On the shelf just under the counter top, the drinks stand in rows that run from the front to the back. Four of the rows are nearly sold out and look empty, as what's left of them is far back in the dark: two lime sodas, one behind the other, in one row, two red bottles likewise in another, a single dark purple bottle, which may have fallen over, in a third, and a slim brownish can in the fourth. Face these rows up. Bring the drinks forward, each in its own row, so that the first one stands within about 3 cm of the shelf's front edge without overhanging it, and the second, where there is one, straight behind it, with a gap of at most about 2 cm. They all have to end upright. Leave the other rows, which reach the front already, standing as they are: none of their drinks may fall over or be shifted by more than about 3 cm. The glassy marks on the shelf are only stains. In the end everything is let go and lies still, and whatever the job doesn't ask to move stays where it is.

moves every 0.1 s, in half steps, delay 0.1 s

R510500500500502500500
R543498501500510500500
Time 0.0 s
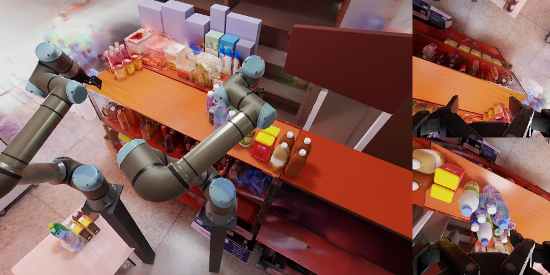C551 R548688464505588548401499511087 L365689485504588547401499512088

R591496497498520502500
R642492490498532502500
R684492473499540504500
R719496451499548504500
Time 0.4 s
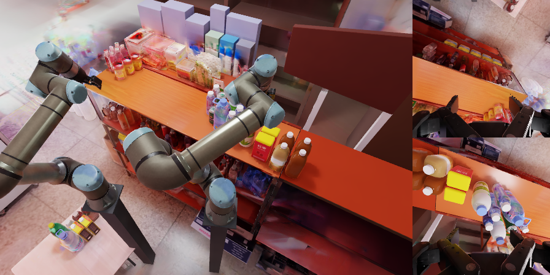C551 R565687463510588547403498524087 L365689485504588547401499512088

R748500418499554504500
R762504383499558504500
R767510342499560504500
R670508388499540504500
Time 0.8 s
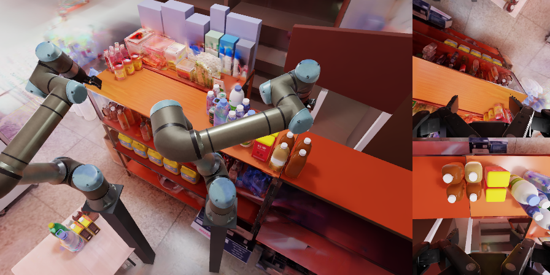C551 R609688447522589540416496555087 L365689485504588547401499512088

R662512363499540504500
R666516328499546504500
R650516341501540504500
R626520331501538504500
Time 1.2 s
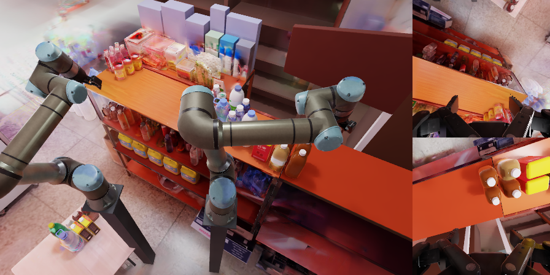C551 R641690419530590532435494576087 L365689485504588547401499512088

R618522306501540504500
R604520324500536502500
R577522333500532502500
R563524331500532502500
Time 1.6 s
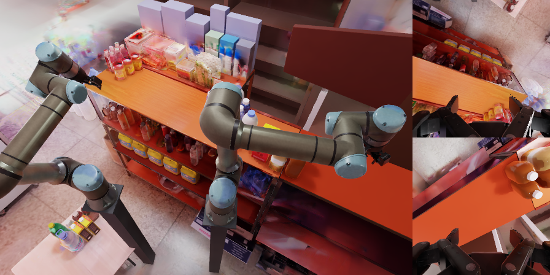C551 R660694390535590526454493588087 L365689485504588547401499512088

R571530285501540504500
R545524334501530504500
R525514394500518502500
R510506454500508500500
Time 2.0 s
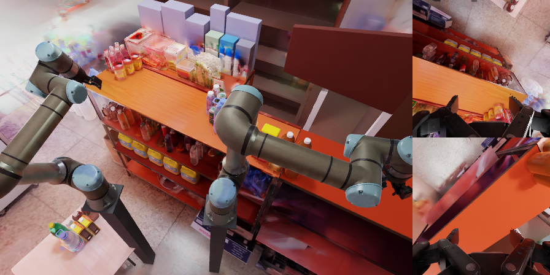C551 R670698358537591519472492596087 L365689485504588547401499512088

R502502488
hold
hold
hold
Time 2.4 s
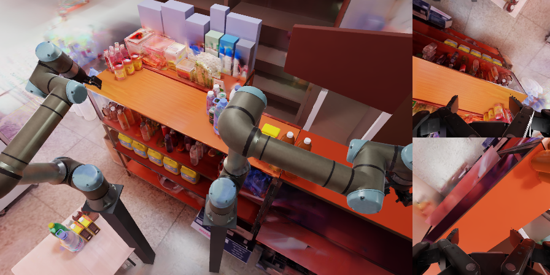C551 R671699355538591518474492596087 L365689485504588547401499512088

hold
L503502504
L508506511
L516516524502502500500
L524526536504504499500
L532536547504506499500
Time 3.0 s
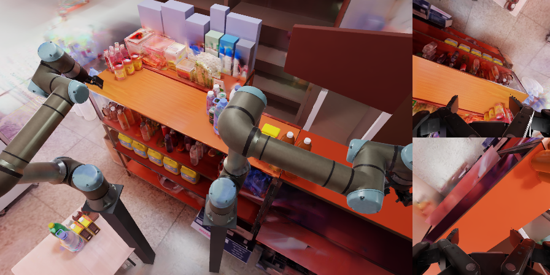C551 R671699355538591518474492596087 L367690488505588547401499512088

L540544554504506499500
L547552561506506499500
L553562564508508499500
L558570567508508499500
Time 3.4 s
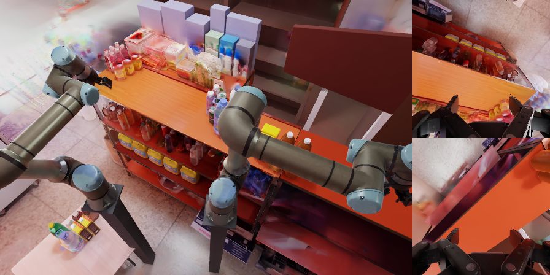C551 R671699355538591518474492596087 L374698498507586550401499516088

L562578567508510499500
L564584564508510497500
L564590558510510496500
L565596550510510496500
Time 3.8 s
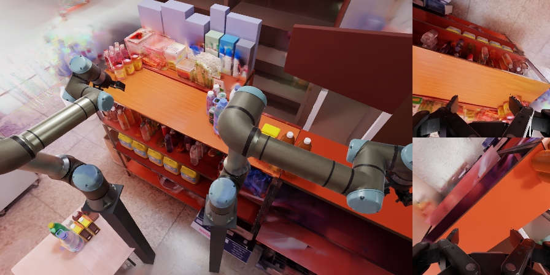C551 R671699355538591518474492596087 L385712510512583554402500521088

L564598542510512498500
L563600534510512498500
L559602525510512498500
L555602513512512496500
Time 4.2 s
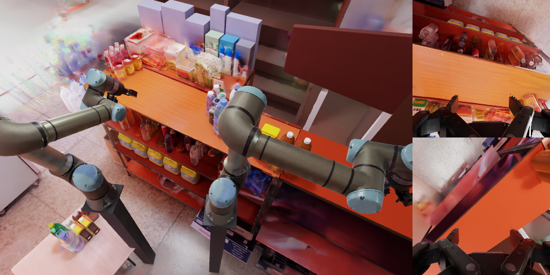C551 R671699355538591518474492596087 L396729517517579559404500528088

L549598504512512496500
L544594495512512496500
L538588485510512496500
L531582479510512496500
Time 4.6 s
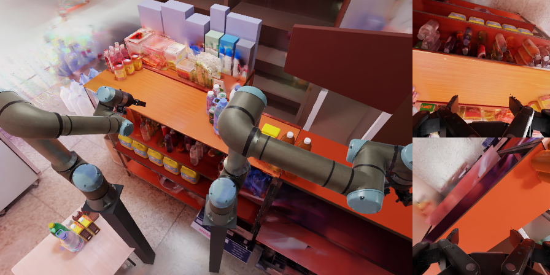C551 R671699355538591518474492596087 L405746518524574563406500535088

L528572471510510496500
L521566466510510496500
L516558463510510496500
L510550462508510497500
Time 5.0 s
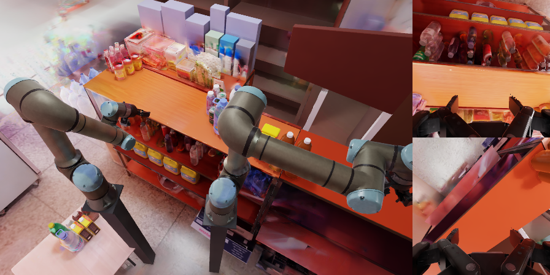C551 R671699355538591518474492596087 L410759513530569566409500541088

L508540460508510497500
L504532461508508497500
L502526461508508497500
L500520465506506497500
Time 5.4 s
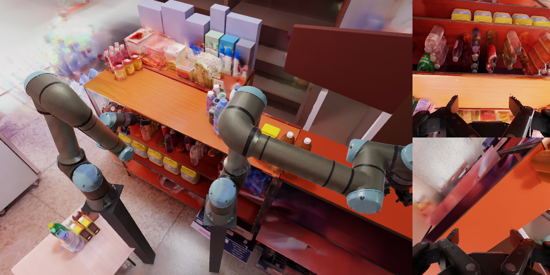C551 R671699355538591518474492596087 L411766506535565567411500546088

L497514468506506497500
L497510472504506497500
L498508478504504499500
L499506484
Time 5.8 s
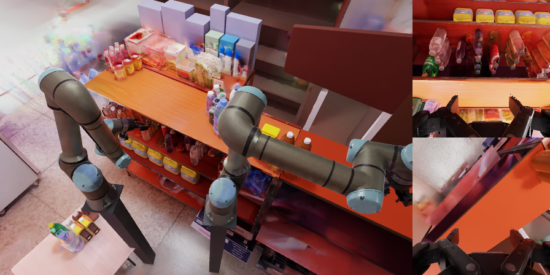C551 R671699355538591518474492596087 L410768500539562568413500549088

L500504490502502500500
L499502496
hold
hold
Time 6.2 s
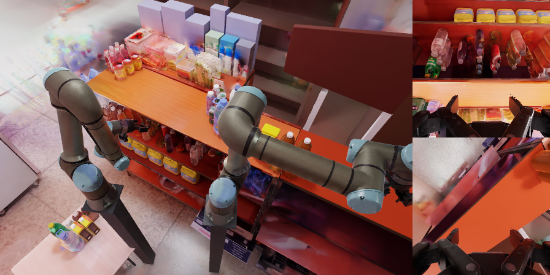C551 R671699355538591518474492596087 L410769499540561568414500550088

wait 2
L509504503
L532516511500498502500
L570536519498496502500
L611558522
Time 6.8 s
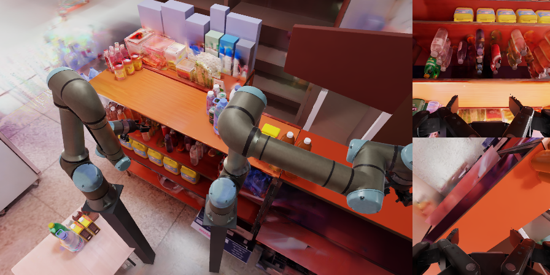C551 R671699355538591518474492596087 L414771500539562568413500550088

L644578514500496502500
L670596498505494503500
L686610475507494503500
L694618447510496498500
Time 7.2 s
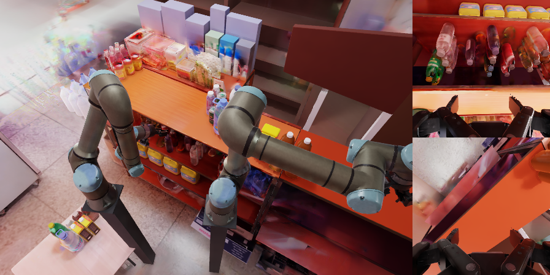C551 R671699355538591518474492596087 L439785502536562570412498547088

L687622420513498496500
L671624394519498493500
L646618380520500488500
L617608373522502486500
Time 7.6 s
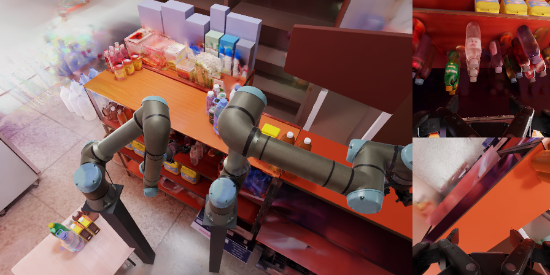C551 R671699355538591518474492596087 L472807487536554576411496545088

L589594378520506485500
L563578390518506485500
L538558414512506488500
L519534446509502490500
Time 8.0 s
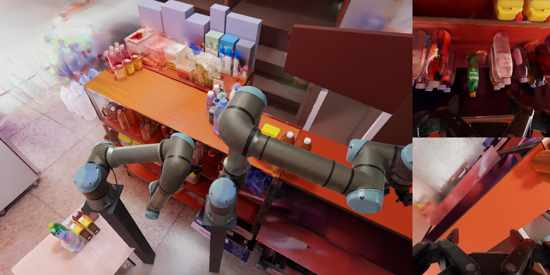C551 R671699355538591518474492596087 L488823466543541581412499547088

L508514476
L503504493
hold
hold
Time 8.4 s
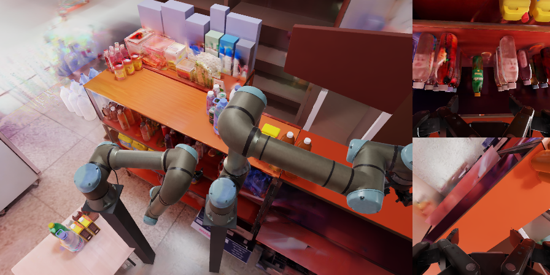C551 R671699355538591518474492596087 L489826462544537582412500548088

hold
L510504509
L535514537502498498500
L564520579506496497500
L582518616509492494500
L580506639513492494500
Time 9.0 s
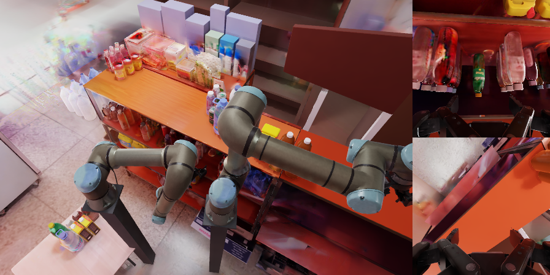C551 R671699355538591518474492596087 L497828470544535583411501546088

L565494635513492494500
L539488601512494498500
L516492550506496499500
L502498514
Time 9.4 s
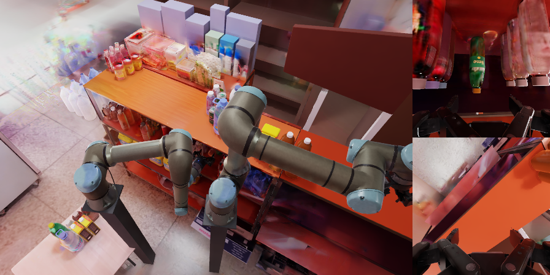C551 R671699355538591518474492596087 L508827491541527587409500542088

hold
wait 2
L510506512
L536514543502504498500
L569522584504508497500
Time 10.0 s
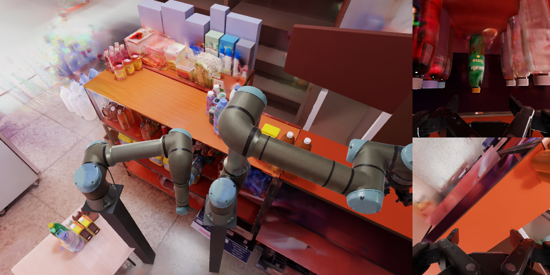C551 R671699355538591518474492596087 L509828493541526587409500542088

L585518620507512495500
L584506636513512494500
L564494629515510493500
L538490591514508498500
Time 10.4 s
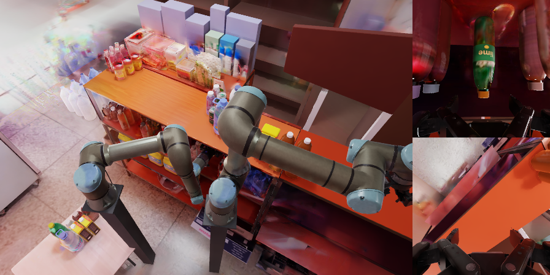C551 R671699355538591518474492596087 L523830513547520586412501548088

L515494544506504499500
L502500512
hold
hold
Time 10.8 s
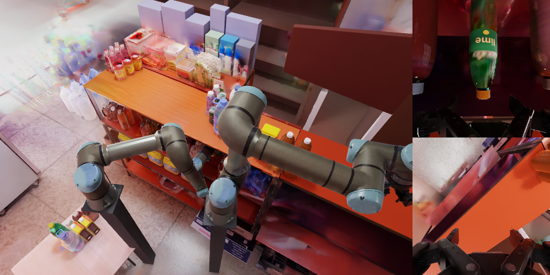C551 R671699355538591518474492596087 L526829522550516585414500550088

hold
hold
L506502509500500500473
L511502518500500500473
L514502524500500500474
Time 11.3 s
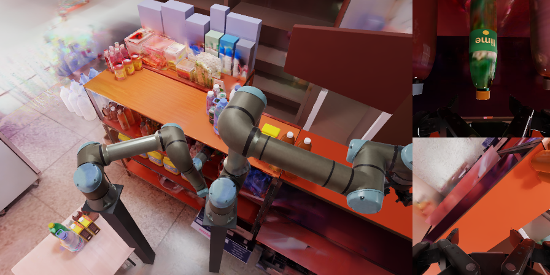C551 R671699355538591518474492596087 L527829523550516585414500550079

L512502522500500502489
L511504518
L511504518
L506502511
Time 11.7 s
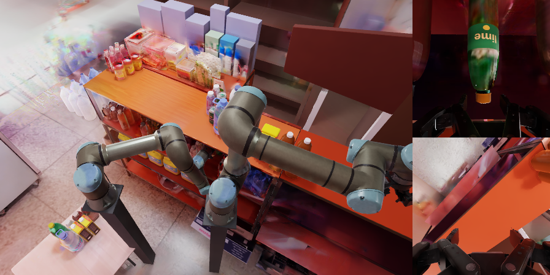C551 R671699355538591518474492596087 L529829527550516585414500550061

L506500511
L506502509
L508500513
L506502511
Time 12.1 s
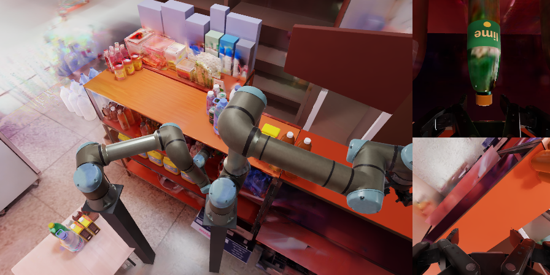C551 R671699355538591518474492596087 L530830529550516585414500550061

L506500511
L503502508
L503502508
L503502506
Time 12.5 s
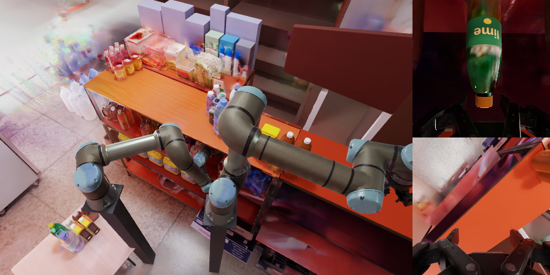C551 R671699355538591518474492596087 L531830530550516585414500550061

L505500507
L503500506
L503502504500500500460
L500502500500500500460
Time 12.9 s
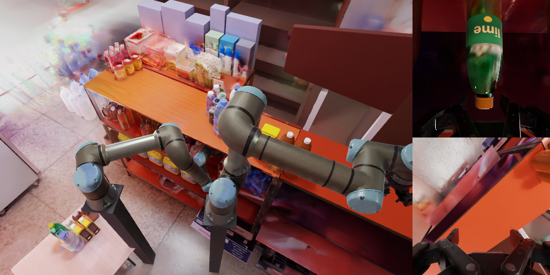C551 R671699355538591518474492596087 L532830532550516585414500550060

L500502500500500500460
L500500500500500500460
L500500500500500500470
L500500500500500500471
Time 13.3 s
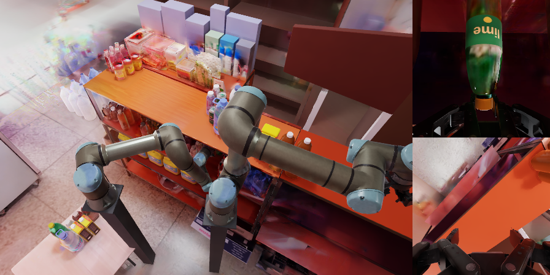C551 R671699355538591518474492596087 L532830532550516585414500550030

L500500500500500500471
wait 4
L500488500
L500476500
L500476500
L502482500
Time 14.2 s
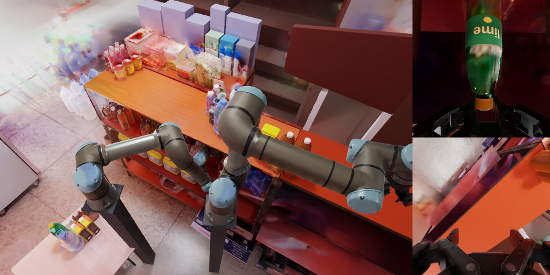C551 R671699355538591518474492596087 L532828532550517585414500550029

L502492500
L502494500
L504492499
L502494500
L502494500
hold
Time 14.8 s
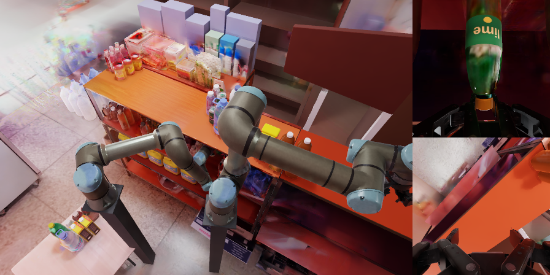C551 R671699355538591518474492596087 L532827532549516585414500550029

hold
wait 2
L498502488
L489506459
L476510415500504500490
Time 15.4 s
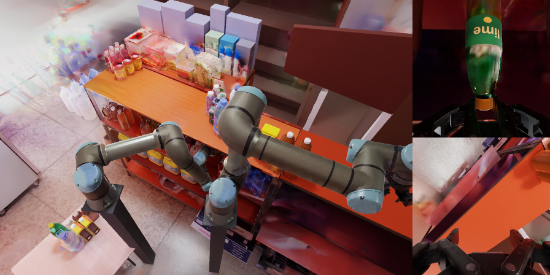C551 R671699355538591518474492596087 L532827530550516585414500550029

L457508377498506500490
L439502352498508500490
L421490343500508500490
L407476343500508500490
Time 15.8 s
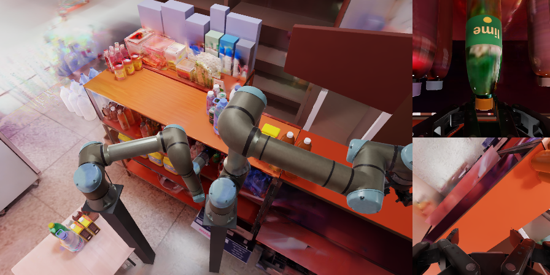C551 R671699355538591518474492596087 L523828508553517583415500553029

L399462357500508500490
L399452379500506500490
L409450404502506500490
L426454431
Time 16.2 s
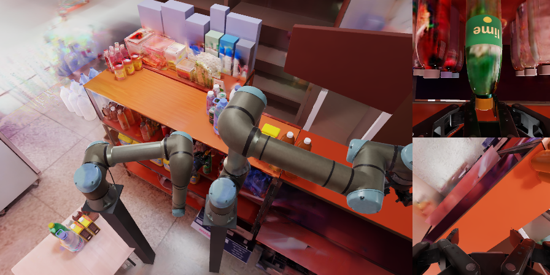C551 R671699355538591518474492596087 L506821484557517581418500557029

L452468457500504500490
L479484483
L493498497
L500502500
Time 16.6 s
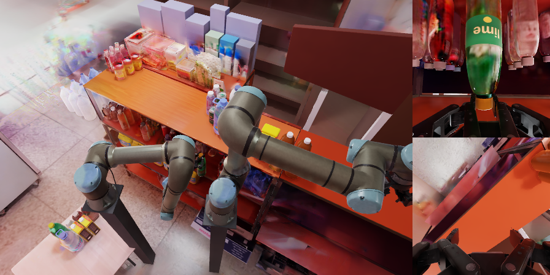C551 R671699355538591518474492596087 L498816476558516580419500559029

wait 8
L473508521500498500490
L403524565500492500490
L313540608500486500490
L253544621500482502490
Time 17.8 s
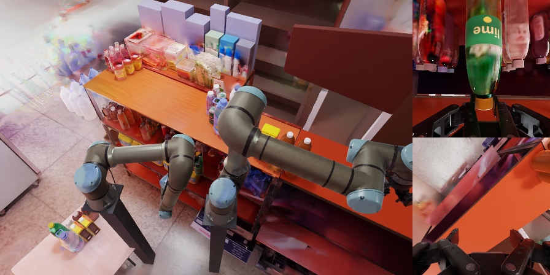C551 R671699355538591518474492596087 L488819483556516581418500557029

L254534594500484500490
L321520554500488500490
L412508521
L478500504
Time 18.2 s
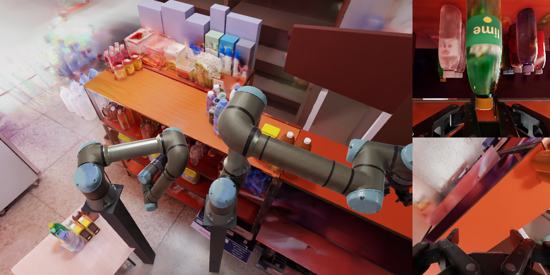C551 R671699355538591518474492596087 L450824498548516586413500549029

hold
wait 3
L514506522
L541516576500502500490
L559516634
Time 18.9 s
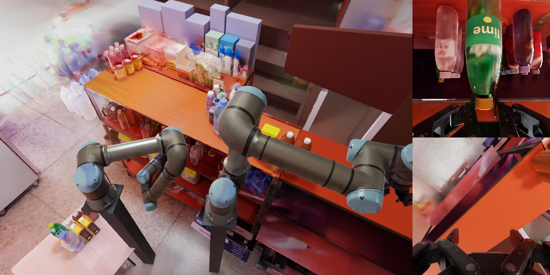C551 R671699355538591518474492596087 L450825500548517586413500549029

L549504636502502500490
L523496579
L504498524
hold
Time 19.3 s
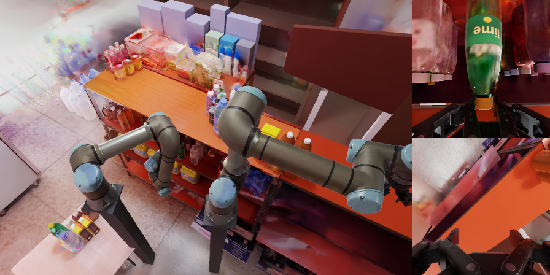C551 R671699355538591518474492596087 L457826519549516586413500550029

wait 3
L503510504
L503520508
L503520508
L499516504
L500512500
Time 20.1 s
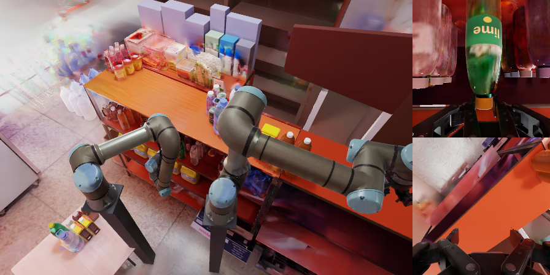C551 R671699355538591518474492596087 L458828520549516586413500550029

L498510500498500500531
L498506500498500500531
L500502500498500500531
L500502502500500500523
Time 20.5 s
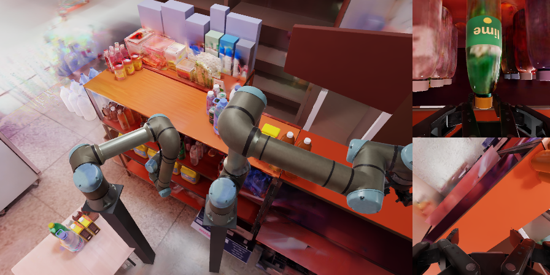C551 R671699355538591518474492596087 L458830520550516585413500550043

L500502502500500500511
hold
hold
hold
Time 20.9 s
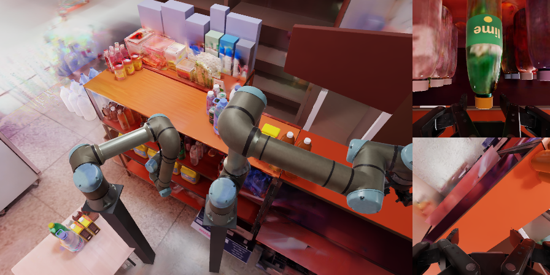C551 R671699355538591518474492596087 L458830520550516585413500550060

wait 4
L497488494
L494478489
L491468485
L495468485
L496468487
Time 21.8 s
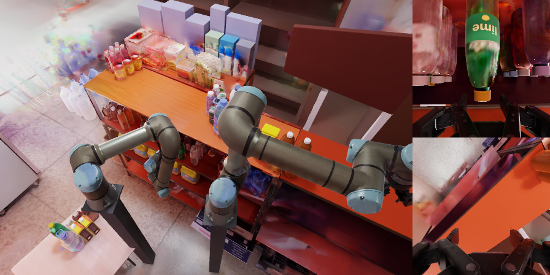C551 R671699355538591518474492596087 L456827518549517585413500550060

L495466485
L496470487
L499480492
L502490498
